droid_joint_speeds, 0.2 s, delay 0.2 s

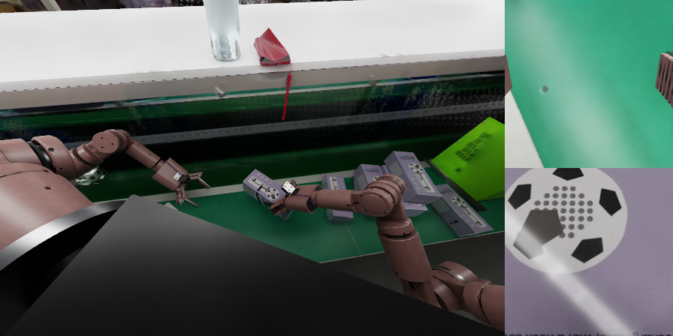R joints -70 101 65 -110 24 86 -19, 351 51 137, 23 64 -73, 94 -34 0, 77. L joints -64 -60 86 -141 -73 77 52, 274 304 103, -1 -70 -72, -100 1 0, 80. Torso joints 108. Base. Head 20 53. Camera 57 22 681, 57 21 -79, 33 -94 -1

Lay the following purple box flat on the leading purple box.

[-0.38, -0.01, 0.03, -0.60, -0.75, 0.17, 0.61, 0.09, 0.00, 0.00, 0.00, 0.00, 0.00, 0.00, 0.00, 0.00, 0.000, 0.000, 0.000, 0.00, 0.00, 0.00]
